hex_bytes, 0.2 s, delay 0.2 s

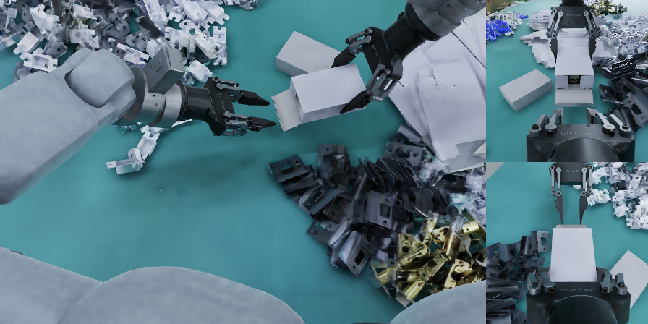R 140 781 492, -58 80 -15, -25 0 97, 70. L 26 799 463, 79 58 21, 25 0 -97, 39. Camera 875, -2 91 42, 100 2 0

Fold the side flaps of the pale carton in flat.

80080080080080080060083D80C7D47F8805806A0B
